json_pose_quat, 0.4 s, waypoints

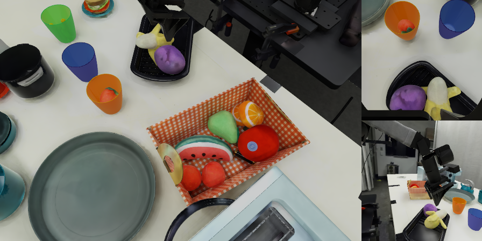R 418 -142 119, 45 -5 -89, -10 -99 0, 62. Camera 698 233 556, -31 -34 -89, -75 66 1
{"arm": {"position": [0.418, -0.142, 0.119], "rotation": [0.014, 0.971, -0.049, 0.234], "gripper": 0.062}}

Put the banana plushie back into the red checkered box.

{"arm": {"position": [0.396, -0.184, 0.120], "rotation": [-0.018, 0.968, 0.033, 0.249], "gripper": 0.061}}
